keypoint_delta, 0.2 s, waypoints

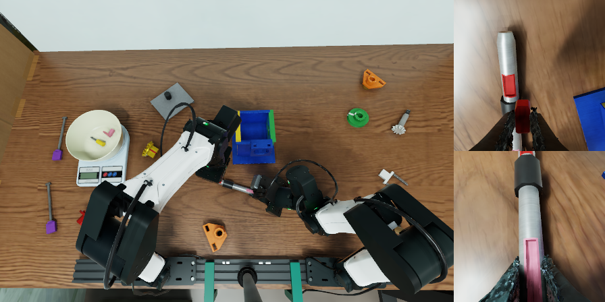R 50 786 149, -77 59 25, 32 1 95, 16. L -59 722 201, 1 100 -2, 35 1 94, 8. Camera 799, -4 94 34, 100 4 0

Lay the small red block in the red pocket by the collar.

R500500500505500515495500485 L505514497492499493499499508
